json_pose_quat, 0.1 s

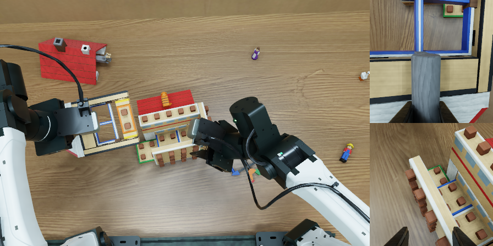R 229 1 191, 18 73 -66, 97 -25 -1, 33. L 257 275 254, 24 -24 -94, -96 -21 -19, 18. Camera 34 36 906, 34 -1 -94, -3 -100 0
{"right": {"position": [0.229, 0.001, 0.191], "rotation": [0.259, -0.720, -0.557, -0.325], "gripper": 0.033}, "left": {"position": [0.257, 0.275, 0.254], "rotation": [0.016, 0.758, -0.630, 0.169], "gripper": 0.018}}

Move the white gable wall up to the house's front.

{"left": {"position": [0.251, 0.276, 0.245], "rotation": [0.028, 0.770, -0.625, 0.122], "gripper": 0.000}}
